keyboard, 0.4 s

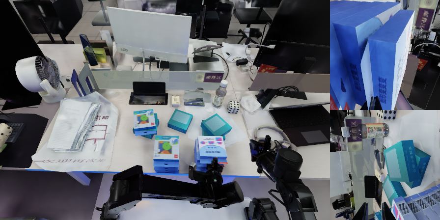R 346 630 334, -9 42 90, 3 91 -42, 14. L 197 704 284, 23 42 88, -1 -90 43, 2. Camera 858, -1 77 63, 100 2 0

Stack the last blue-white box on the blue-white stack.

L> f4 x2
